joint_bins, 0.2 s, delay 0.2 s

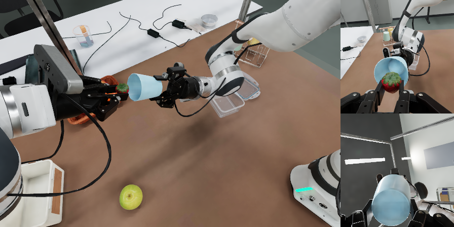R joints -10 29 22 -128 110 78 -56, 497 -173 357, 7 86 50, -18 51 -84, 62. L joints 12 28 -70 -107 -38 166 79, 493 -71 411, 11 -86 -50, -99 -8 -6, 28. Camera 168 -5 773, 46 -31 -83, -57 -82 -1

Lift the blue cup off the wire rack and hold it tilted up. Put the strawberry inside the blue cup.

128 128 128 128 128 128 128 62 127 129 129 129 128 127 127 0
